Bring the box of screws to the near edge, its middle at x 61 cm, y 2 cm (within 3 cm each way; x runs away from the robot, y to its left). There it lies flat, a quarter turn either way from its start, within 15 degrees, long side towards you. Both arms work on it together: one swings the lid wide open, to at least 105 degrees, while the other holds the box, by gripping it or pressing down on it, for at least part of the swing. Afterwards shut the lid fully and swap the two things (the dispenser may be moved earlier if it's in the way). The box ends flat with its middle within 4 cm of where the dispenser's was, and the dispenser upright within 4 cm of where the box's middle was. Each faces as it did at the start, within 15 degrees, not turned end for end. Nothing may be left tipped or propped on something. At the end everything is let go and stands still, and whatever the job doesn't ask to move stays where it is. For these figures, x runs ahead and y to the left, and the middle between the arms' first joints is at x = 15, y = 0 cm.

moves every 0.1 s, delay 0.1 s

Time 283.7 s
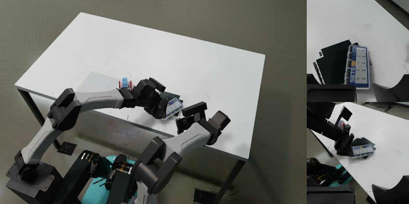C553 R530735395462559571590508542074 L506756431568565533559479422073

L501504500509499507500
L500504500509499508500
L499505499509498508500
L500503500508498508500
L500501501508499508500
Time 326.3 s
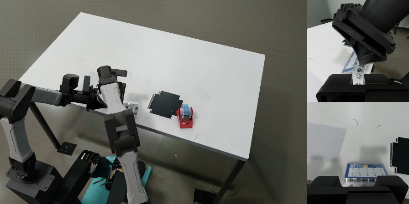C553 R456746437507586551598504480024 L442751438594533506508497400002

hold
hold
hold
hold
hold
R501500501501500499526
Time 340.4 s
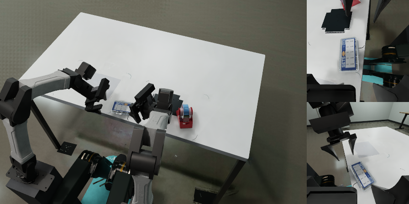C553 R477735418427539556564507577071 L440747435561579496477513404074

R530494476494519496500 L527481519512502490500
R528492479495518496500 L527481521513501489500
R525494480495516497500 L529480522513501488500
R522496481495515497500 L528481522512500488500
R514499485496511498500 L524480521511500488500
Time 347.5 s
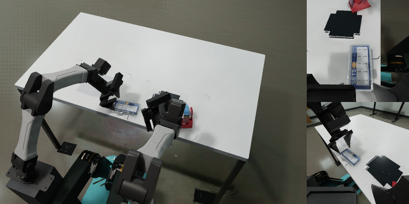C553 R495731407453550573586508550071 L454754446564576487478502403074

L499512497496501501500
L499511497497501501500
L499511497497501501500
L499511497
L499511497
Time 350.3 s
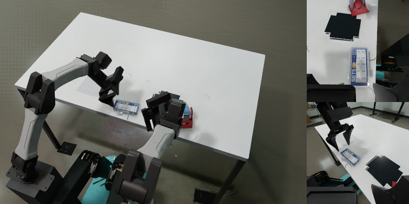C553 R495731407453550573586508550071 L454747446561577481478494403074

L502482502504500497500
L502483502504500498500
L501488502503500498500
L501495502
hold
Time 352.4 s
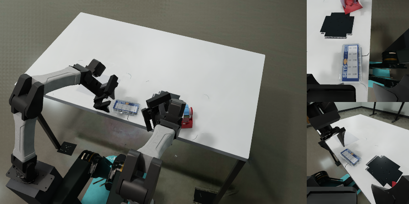C553 R495731407453550573586508550071 L449748438564576491474511404074

L510499515515502494500
L506502509510501497500
L503503504506501499500
L503502502504501499500
L502504501503501499500
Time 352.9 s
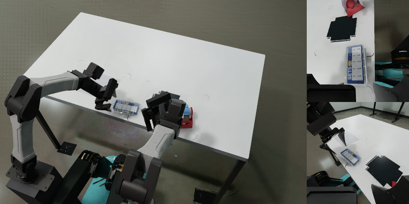C553 R495731407453550573586508550071 L451749442568574499474523406074

L501508499
L500511497
L500509497
L499508497
L498508496
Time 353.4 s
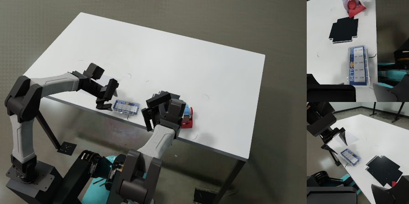C553 R495731407453550573586508550071 L452749443569572501474526407074

L498509495
L498509495
L498509495
L498508496
L498506497
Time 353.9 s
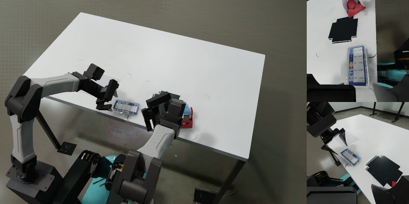C553 R495731407453550573586508550071 L452750442569573500473526407074

L498504499
L499503499
hold
hold
hold
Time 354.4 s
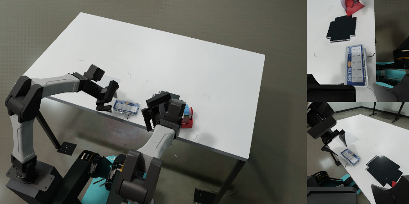C553 R495731407453550573586508550071 L452752442568573500473525407074

hold
L501504500
L502507501
L503508502
L504507503
L504503505
L504499507
L503499508
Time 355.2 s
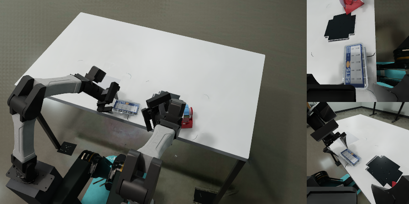C553 R495731407453550573586508550071 L452754442568574499473524407074

L504499509
L503498509
L502498508
L501498508
L500497507
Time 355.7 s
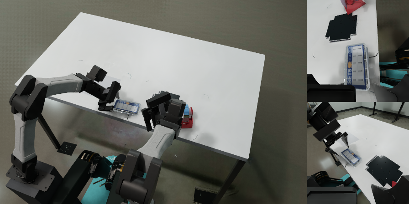C553 R495731407453550573586508550071 L454755444568573500472525407074

L500498506
L500498505498499501500
L500499505496499501500
L500500505495499501500
L500501505494500501500
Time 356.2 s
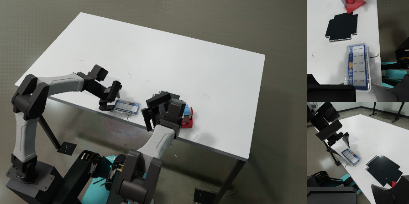C553 R495731407453550573586508550071 L454755445567574498472523407074

L500503504493500501500
L500502504494500501500
L500501504495500500500
L500501504495499500500
L500502505495499500500
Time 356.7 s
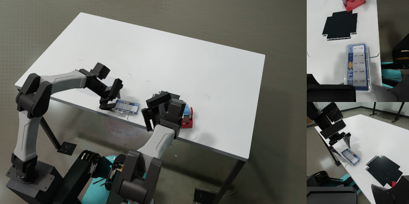C553 R495731407453550573586508550071 L454756445565576493471516406074

L501502505495499500500
L500503505495499500500
L500503505495499500500
L501502505495499501500
L501503505495499501500
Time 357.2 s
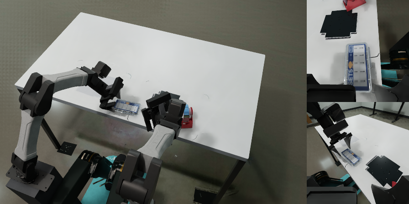C553 R495731407453550573586508550071 L454757446564576488471509405074

L501502505495499501500
L501502505495499500500
L501502505495499500500
L501503503494499500500
L501502502495499500500
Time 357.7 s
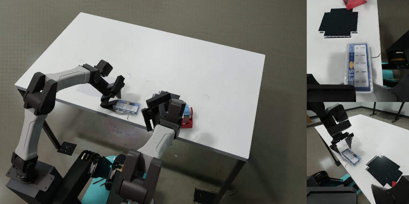C553 R495731407453550573586508550071 L455758446562576484471504404074

L502501502495499500500
L503499502495500500500
L503499503496499500500
L502499502497499499500
L502498503
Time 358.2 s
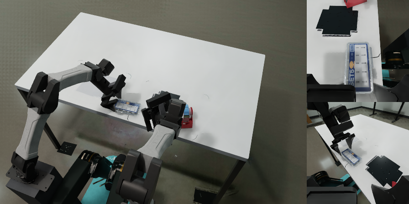C553 R495731407453550573586508550071 L455758447561577481471499404074

L502498503
L503498503
L503498502
L503498502
L502498502
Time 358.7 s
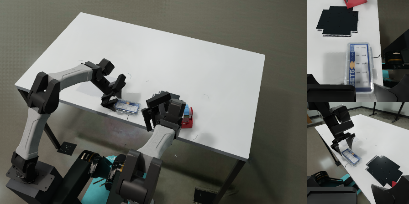C553 R495731407453550573586508550071 L455758447561577480471498404074

L502498501
L501498501
L501498501
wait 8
L500499501501500500493
L500499501501500500493
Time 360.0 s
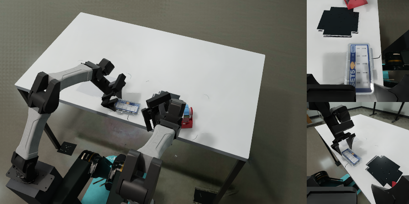C553 R495731407453550573586508550071 L456758447562576480472498404071

L500499501501500500487
L499499500500500500493
L499499499500500501487
L499499499500500501493
L499499499500500501493
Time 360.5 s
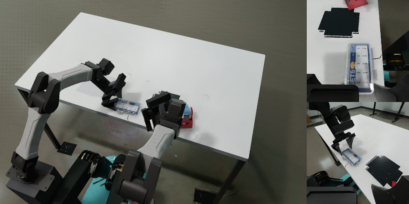C553 R495731407453550573586508550071 L456758447562576480472499404069

L499492499500497500493
L499484499500493500490
L500477501500485500490
L502470502501479500490
L504468505502474500490
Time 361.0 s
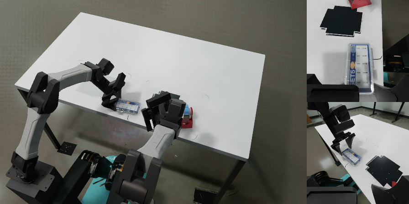C553 R495731407453550573586508550071 L454757447562577485482495402069

L507467509503472498490
L511472510504471498490
L511477509504471498490
L510482509503470498490
L509485510504470498490
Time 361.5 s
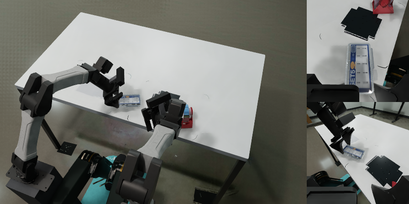C553 R495731407453550573586508550071 L455752448562578506515495401069

L509485512504469497490
L509484513505469497490
L509482513506469497490
L509480513506469497490
L509479513506469496490
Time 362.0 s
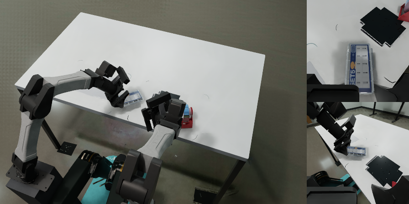C553 R495731407453550573586508550071 L457754449554580526548496413069

L508479513506468496490
L507480513506468496490
L507481513506468497490
L507481513506468497490
L508481514506468497490
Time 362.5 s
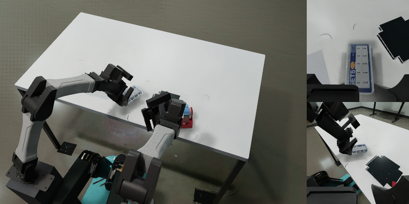C553 R495731407453550573586508550071 L459753449541580544576498435069

L508484514505468497490
L505491512504468499490
L502500509502468501490
L499505506501468502490
L497510505500470502490
